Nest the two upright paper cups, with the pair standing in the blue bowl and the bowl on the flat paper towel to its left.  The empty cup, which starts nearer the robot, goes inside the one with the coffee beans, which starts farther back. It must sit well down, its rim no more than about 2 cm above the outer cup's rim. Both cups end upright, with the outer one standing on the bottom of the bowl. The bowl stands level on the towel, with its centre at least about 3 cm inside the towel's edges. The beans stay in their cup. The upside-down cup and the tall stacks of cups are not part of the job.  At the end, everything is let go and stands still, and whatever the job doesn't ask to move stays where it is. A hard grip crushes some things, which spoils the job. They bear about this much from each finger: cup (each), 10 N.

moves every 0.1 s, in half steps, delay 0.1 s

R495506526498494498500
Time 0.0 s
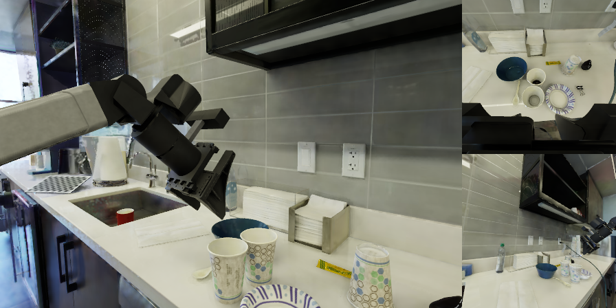C506 R489540368556567549567498426074

R492512553496488496500
R485522593491476489494
R488534619486468484495
R492546634478458477492
R496548638477450471500
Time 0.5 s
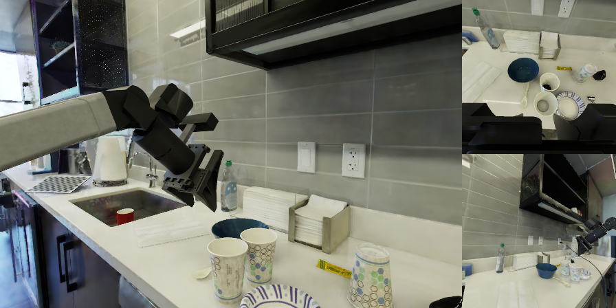C506 R484542382551566555577493437066

R498544637476446467490
R496540636478442463500
R497540633480444463492
R495546626482448466500
R497546612483456472494
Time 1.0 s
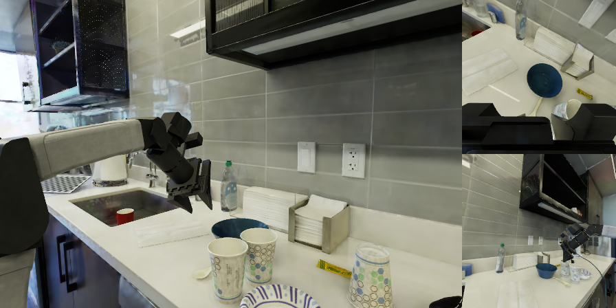C506 R480552409540567563592472471053

R496546600487462476500
R498542582488472481500
R496538568492478485500
R499526546495484491500
R501518526497490494500
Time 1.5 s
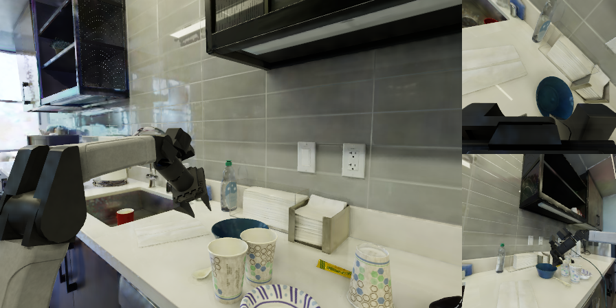C506 R478560426535567566591460492050

R502512514496494496500
R501510510
R501512508
R501516508
R499514508
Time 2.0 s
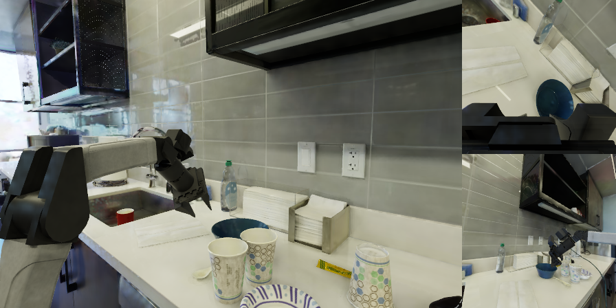C506 R478560428535566567591458494050

R499514506
R498510504
hold
hold
hold
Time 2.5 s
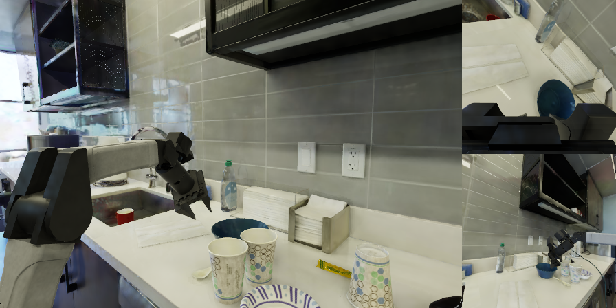C506 R478562429534567566591458496050

hold
R509518509
R516536520
R524560533
R530582538
R530590534
R529584530
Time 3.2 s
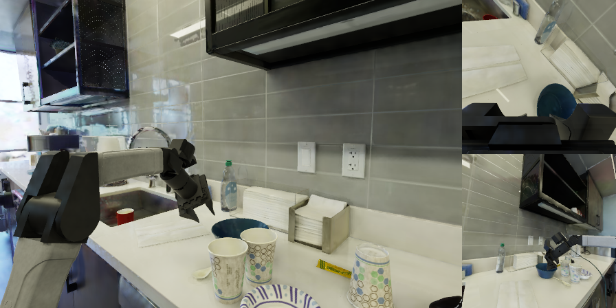C506 R480568434534566567590457496050

R530562522
R528544515
R521528507
R514518502
R510516497
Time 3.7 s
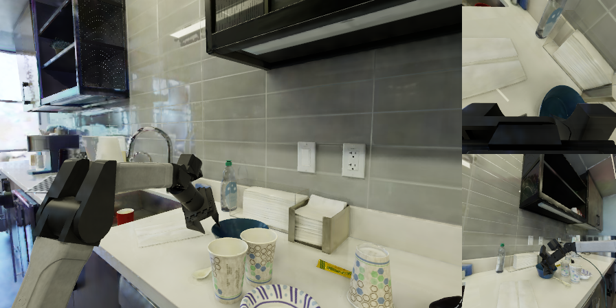C506 R484577439534566566590457496050

R509518495
R507518493
R507520491
R507520491
R505518493
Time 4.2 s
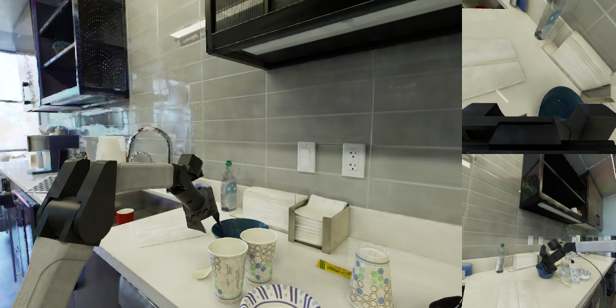C506 R484577439535566567590457496050

R500512496
R498506498
R496502500
hold
hold
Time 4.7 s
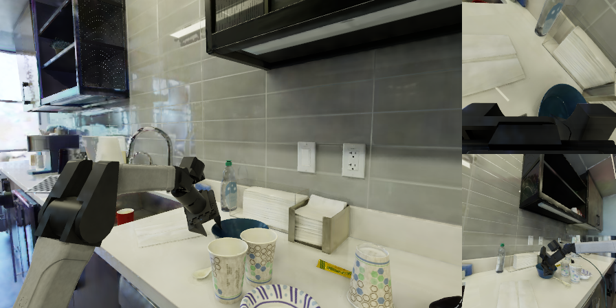C506 R485579438534567566591458496050

hold
R498498500500500500460
R498498500500500500460
R498498500500500500465
R498498500500500500487
R500500498
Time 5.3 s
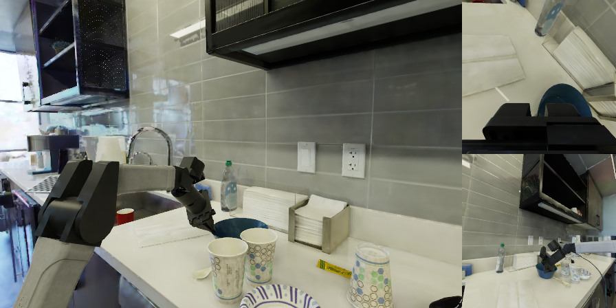C506 R485579438534567566590458496002

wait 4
R496478498504500498498
R493458495508498497498
R478428495513496495498
R466398496519494492498
R428386512521486490498
R392380526523478491498
R365396537521472492498
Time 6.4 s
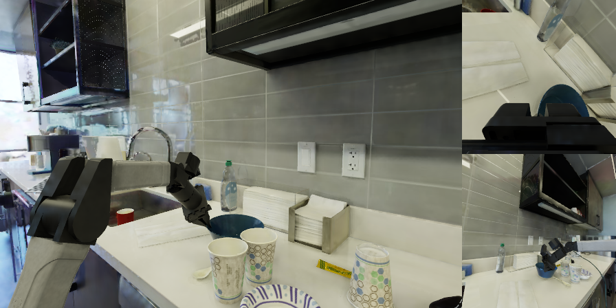C506 R480574439532565569590457498003

R356420540517470494498
R359442534513470495498
R368452529510472497498
R372458523508474499498
R373464519506474499498
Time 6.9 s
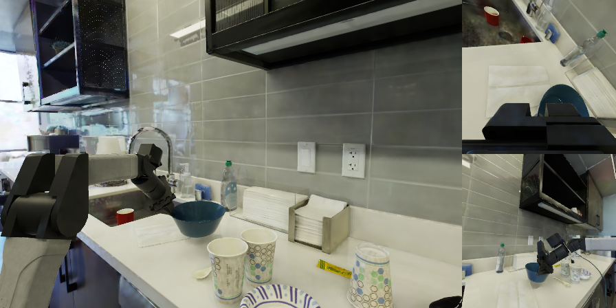C506 R449569448516562577588456517003

R381472516506476499498
R389476515504478498498
R408482515504482498498
R420488513504484500498
R438492513502488500498
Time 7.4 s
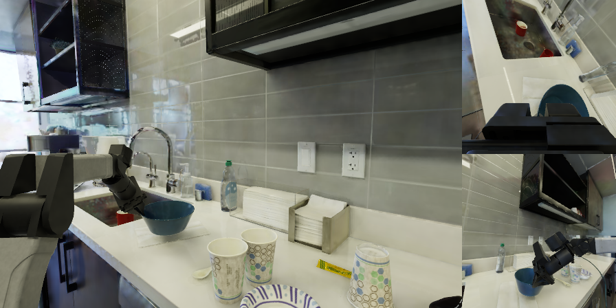C506 R425569449502563578584457533003

R446494512502490500498
R467488510504494500498
R483480510506498501498
R495474509508500499498
R499472510508500499498
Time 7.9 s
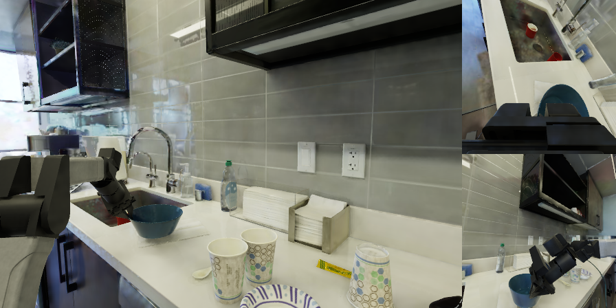C506 R417572450498565576582458539003

R501472510508502499498
R501472510508502499498
R501472508508500499498
R501478506506500499498
R502488504
R502490502
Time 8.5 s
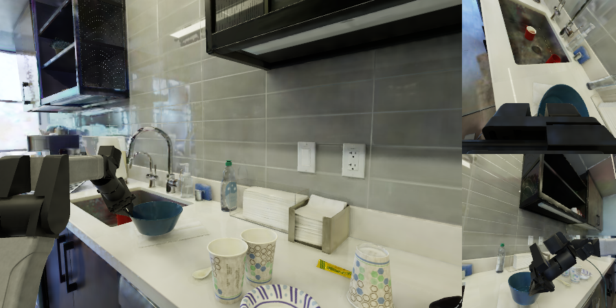C506 R417570451498563577582457538003

R500492502
R500494502
R500496502
R500496502
hold
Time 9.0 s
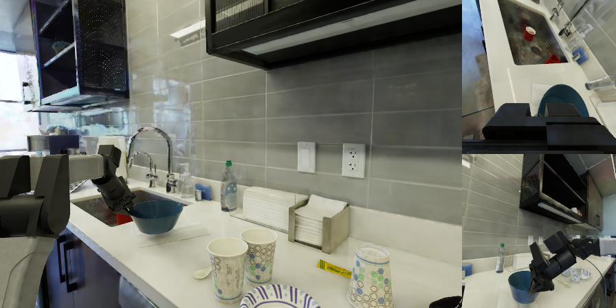C506 R417569451498563578582456537003

hold
R498512504498500502498
R497528506494500501498
R499542508492500501498
R499556508488500501498
R499558506488500501498
R500550504490500501498
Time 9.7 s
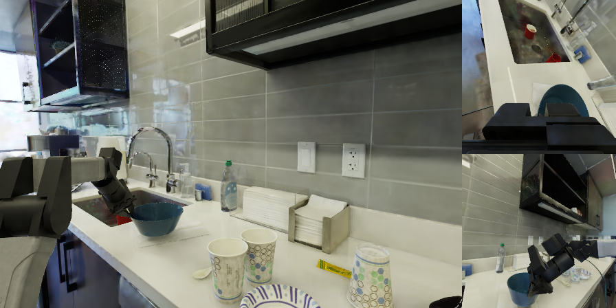C506 R417573452498564576581457538003

R500534502494500501498
R500522500
R500520500
R500520500
R500518500
R500520500
R500518500496500502540
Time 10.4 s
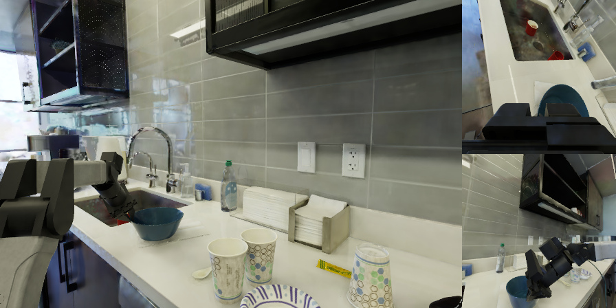C506 R417576452498566575581457539003

R500518500496500502540
R498518498496500502535
R498518496494500501513
R499516494
R501514494
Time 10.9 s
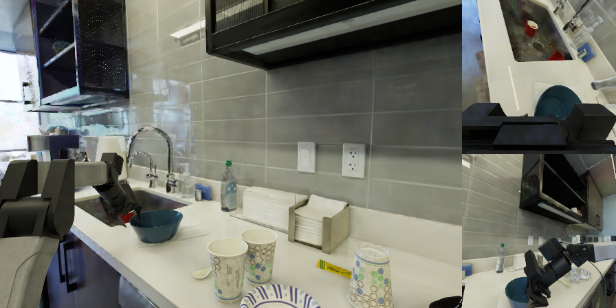C506 R417576453498566575581457539045

R501510492
R501506492
R499504492
R499504492
R501504494
R501502494
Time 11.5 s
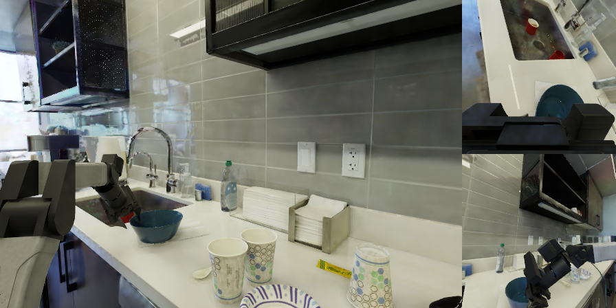C506 R417578453498567575581458540044

hold
hold
hold
hold
R495478495
R487456490
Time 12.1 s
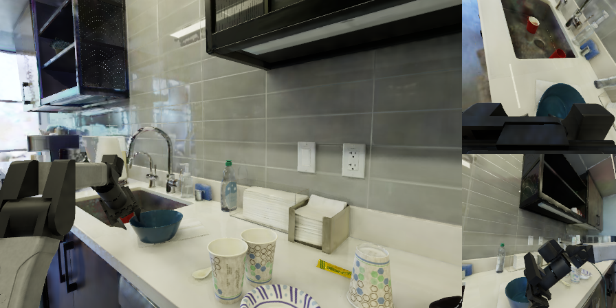C506 R417578452499568574581458540044

R478420483504506502500
R466382484509510505500
R490364461513524512500
R524370434512536516500
R579412409510550521500
